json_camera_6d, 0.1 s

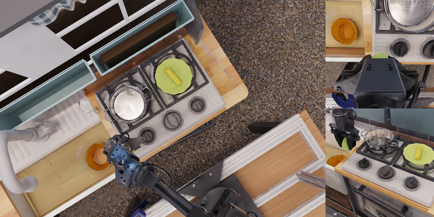R -83 99 801, 4 6 100, 84 -54 0, 30. Camera 874, 0 -4 -100
{"arm": {"position": [-0.083, 0.099, 0.801], "rotation": [-0.542, -0.838, 0.067, 0.840, -0.543, -0.002], "gripper": 0.030}}

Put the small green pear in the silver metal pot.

{"arm": {"position": [-0.085, 0.091, 0.784], "rotation": [-0.529, -0.847, 0.050, 0.848, -0.529, 0.005], "gripper": 0.020}}
